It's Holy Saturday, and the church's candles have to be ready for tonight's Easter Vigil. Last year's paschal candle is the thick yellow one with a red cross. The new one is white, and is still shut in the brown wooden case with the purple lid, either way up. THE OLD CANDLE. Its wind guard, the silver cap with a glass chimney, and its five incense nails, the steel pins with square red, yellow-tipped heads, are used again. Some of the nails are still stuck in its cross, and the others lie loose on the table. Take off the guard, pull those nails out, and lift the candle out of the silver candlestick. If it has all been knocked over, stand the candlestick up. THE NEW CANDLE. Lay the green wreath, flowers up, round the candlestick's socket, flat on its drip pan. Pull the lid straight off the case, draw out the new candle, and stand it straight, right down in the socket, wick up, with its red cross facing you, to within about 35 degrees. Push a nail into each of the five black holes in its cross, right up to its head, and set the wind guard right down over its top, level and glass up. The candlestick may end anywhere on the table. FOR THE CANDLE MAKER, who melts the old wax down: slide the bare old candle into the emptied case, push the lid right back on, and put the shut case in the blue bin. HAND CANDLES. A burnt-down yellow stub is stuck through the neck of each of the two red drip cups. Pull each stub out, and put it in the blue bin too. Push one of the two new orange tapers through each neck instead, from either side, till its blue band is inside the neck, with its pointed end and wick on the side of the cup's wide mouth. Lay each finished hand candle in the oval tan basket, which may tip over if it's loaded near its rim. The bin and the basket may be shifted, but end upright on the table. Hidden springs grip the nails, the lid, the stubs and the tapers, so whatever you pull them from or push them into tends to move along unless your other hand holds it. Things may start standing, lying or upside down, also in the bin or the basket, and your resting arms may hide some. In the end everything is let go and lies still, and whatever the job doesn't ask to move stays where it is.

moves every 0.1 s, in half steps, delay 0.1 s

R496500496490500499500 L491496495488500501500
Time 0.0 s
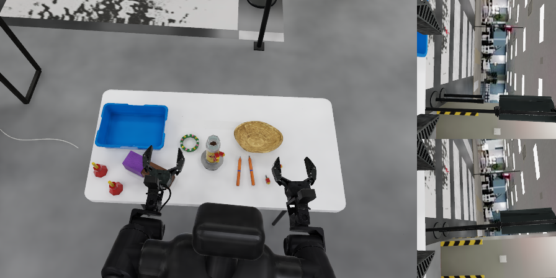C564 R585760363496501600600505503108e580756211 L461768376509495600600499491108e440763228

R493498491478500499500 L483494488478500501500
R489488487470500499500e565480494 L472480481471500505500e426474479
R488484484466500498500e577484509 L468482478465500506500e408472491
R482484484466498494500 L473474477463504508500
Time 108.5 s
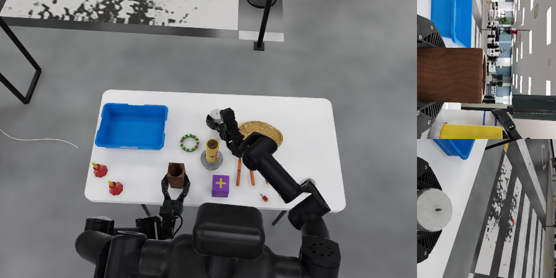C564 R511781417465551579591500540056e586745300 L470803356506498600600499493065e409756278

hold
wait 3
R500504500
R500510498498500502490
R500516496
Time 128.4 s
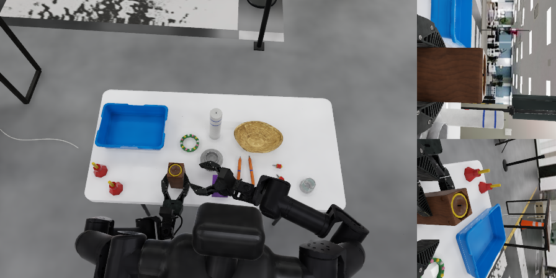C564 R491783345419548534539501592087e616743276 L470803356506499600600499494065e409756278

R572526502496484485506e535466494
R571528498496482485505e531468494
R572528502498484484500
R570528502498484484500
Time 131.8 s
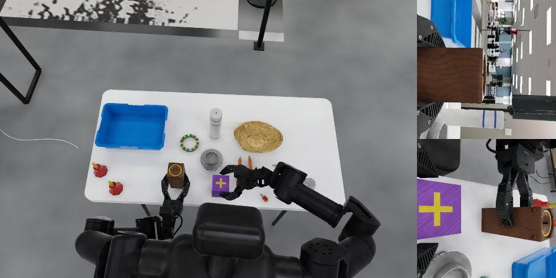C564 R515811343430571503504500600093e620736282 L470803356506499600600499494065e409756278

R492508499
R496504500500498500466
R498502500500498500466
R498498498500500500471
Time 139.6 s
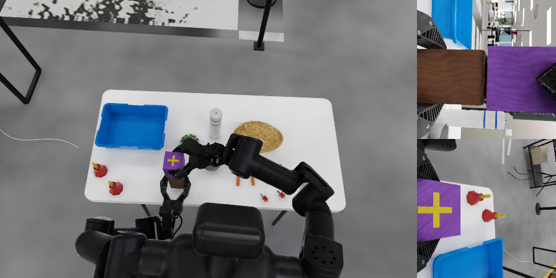C564 R466770352425566505507499600073e587735309 L469804356506499600600499494073e409756277

R500514500
R500518498
R500520498
R500516500
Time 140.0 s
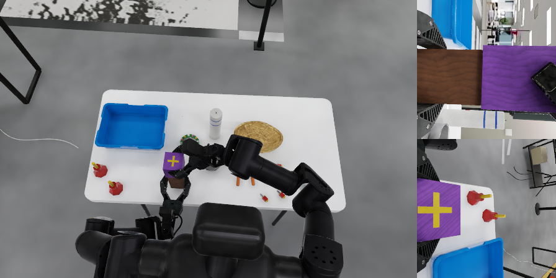C564 R466772352425566505507499600073e587735308 L469804356506499600600499494073e409756277

R500508500e506494503
Re506494503
hold
hold
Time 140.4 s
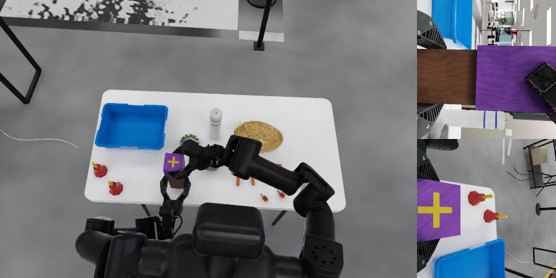C564 R466773352425566505507500600073e587735308 L469804356506499600600499494073e409756277

R502510500
R502516498
R504522498
R504522498496500498490
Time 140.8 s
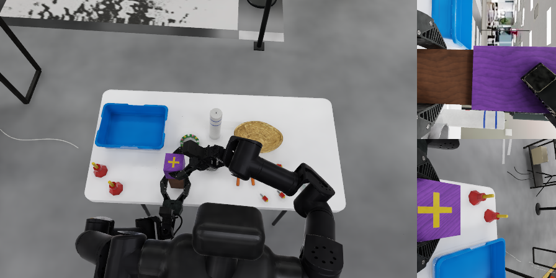C564 R466774352424565505506499600073e588735308 L469804356506499600600499494073e409756277

R504526496
R504530496
R504530496
R506530497
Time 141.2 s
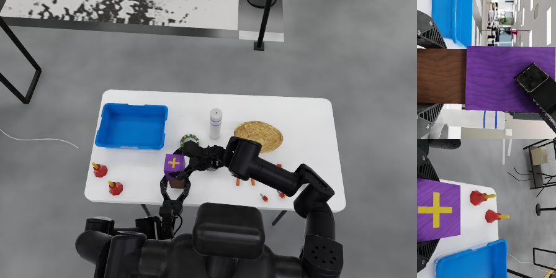C564 R466777352425566505506500600073e588736308 L469804356506499600600499494073e409756277

R506526497
R506526497
R506528497
R506526497
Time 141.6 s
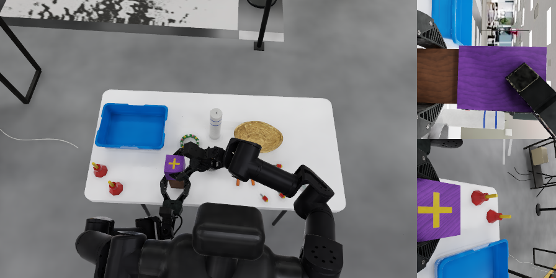C564 R466778352424565505506500600073e588736307 L469804356506499600600499494073e409756277

R506526497
R509526495496502496490
R509524495496502496490
R508524497496502496490
R509524495496502496490
R509524495496502496490
R509524495496502496490
R509524495496502496490
R506520497
R504514498498502498490
R502508498
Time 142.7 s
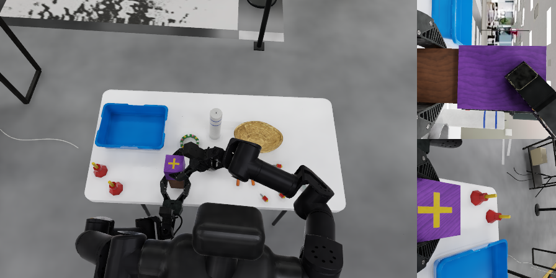C564 R465778352424565505506500600073e588737307 L469804356506499600600499494073e409756277

R502504500500500500490
R500502500
R502502500500500500524 L500500500500500500478
R502502500500500500523 L500500500500500500478
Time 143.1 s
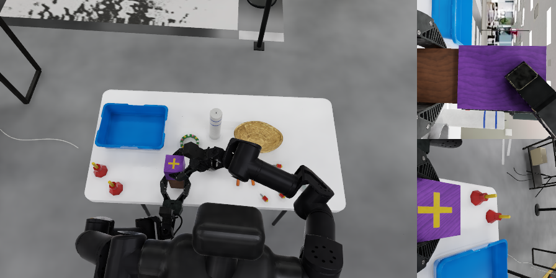C564 R465778352424565505506500600075e588737307 L469804356506499600600499494070e409756277

R500502500500500500520 L500500500500500500483
R500502500500500500509 L498500500500500500487
L498500500500500500487
L498500500500500500487
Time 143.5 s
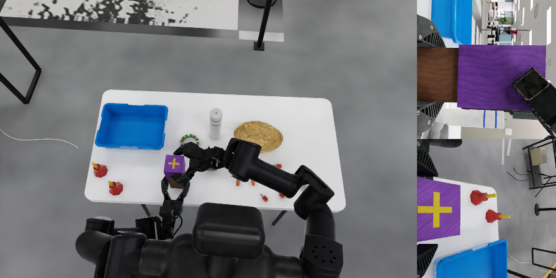C564 R465778352424565505506500600095e589736307 L470804356506499600600499494065e409756277

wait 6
R516484498
R532464498
R542448501
R544442501
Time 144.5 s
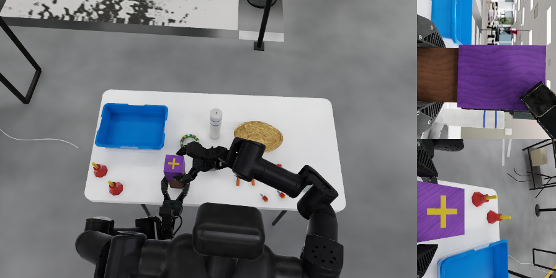C564 R471774351424565504506500600095e592735306 L469804356506499600600499494065e409756277

R546442499
R548442502
R550442502 L500472502498498500490
R552444502 L498444504
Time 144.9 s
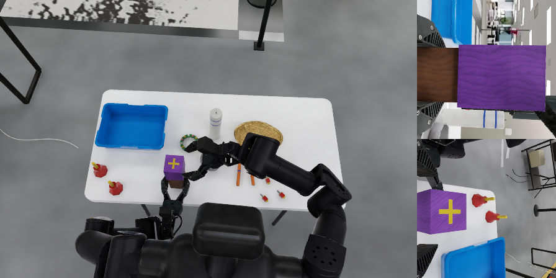C564 R480764351424565504506501600095e599731306 L468803356505500600600500495065e407754278

R530464501 L490428521494492485490
R510484503 L480432536487486476490
R500496498 L487450529492490483490
R500496498 L486448531492490481490
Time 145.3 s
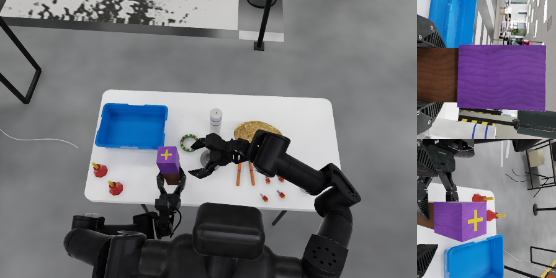C564 R484760351424565505506500600095e603729305 L464793360498507600600490502065e400748279

R500496498 L475450537487484476490
L484450532494488483490
L486450533492490481490
L475454539485484476490
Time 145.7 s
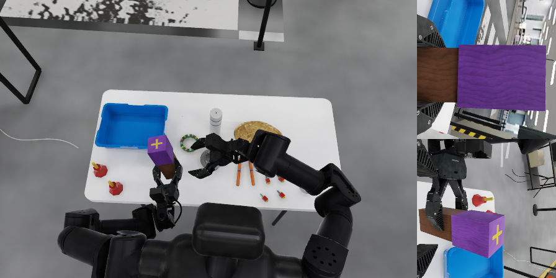C564 R484759351424565505506500600095e603728305 L459788365489520597597479515065e396743281

L484452532494490483490
L488452533494490481490
L473460539485484476490
L470444553485480472490
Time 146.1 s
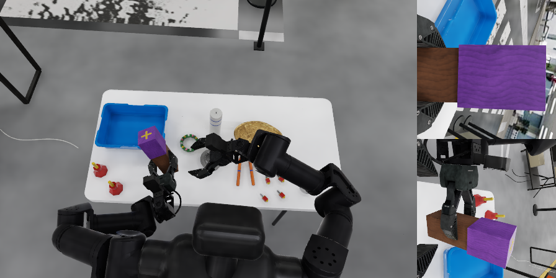C564 R484759351424565505506500600095e603728305 L452782372482533593590468529065e393738283

L472446553487480472490e488476513
L472456551487482472490e491480511
L468460551487482472490
L468466551487480472490
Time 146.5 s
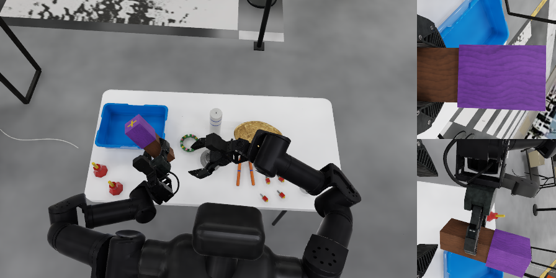C564 R484759351424565505506500600095e603728305 L444778380476551583577458548065e391733286

L467466555487480472490
L467476555487480472490
L467480557489480473490
L465490556487480472490
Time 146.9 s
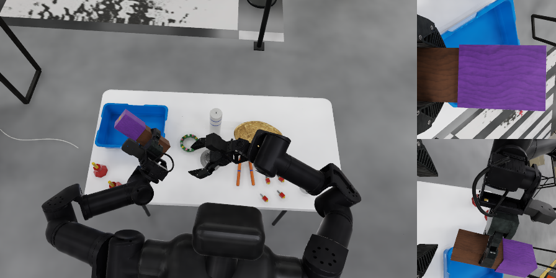C564 R484759351424565505506500600095e603728305 L437778389476567570559453566065e391730290

L465494556487480474490
L463498558487480474490
L463504558487478474490
L459512558487478474490
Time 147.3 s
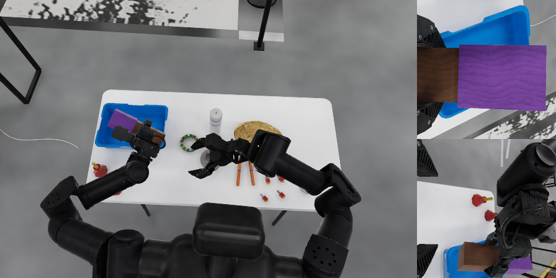C564 R484759351424565505506500600095e603728305 L429783397480581555539455580065e393728295

L461516560487480474490e516490534
L459522558485478476490e520490539
L459522558487478476490
L477510540494488485490
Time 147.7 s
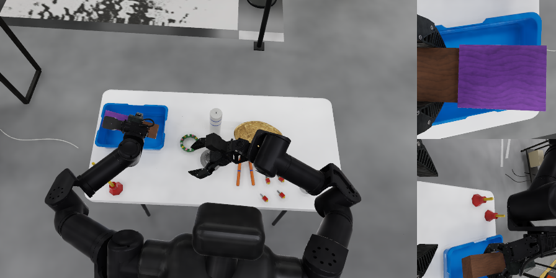C564 R484759351424565505506500600095e603728305 L423791406489591540518462591065e397728301

L473510539494488485490
L475526545488484479490
L476514535493486487490
L483514524498494496490
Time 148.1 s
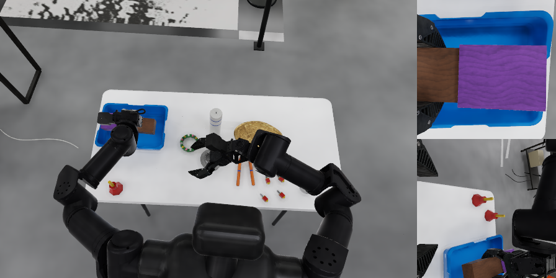C564 R484759351424565505506500600095e603728305 L417797411495595532505468595065e401729305

L498528518500498496490
L501540512
L501540506
L504534504
